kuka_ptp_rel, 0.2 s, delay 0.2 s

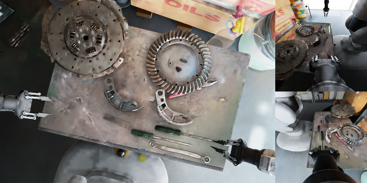R joints 23 0 -85 96 31 16 -57, 291 -343 130, -2 61 -79, 100 1 -1, 19. L joints 28 7 33 -112 -38 -5 49, 279 270 176, 6 -64 -77, -100 -9 0, 46. Camera 362 -36 995, 6 2 -100, 25 -97 -1

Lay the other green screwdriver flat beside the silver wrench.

R: PTP_REL {A1 0.25, A2 -0.25, A3 0.27, A4 -0.42, A5 0.19, A6 0.30, A7 -0.91}
R: GRIP(19.7)
L: GRIP(45.5)
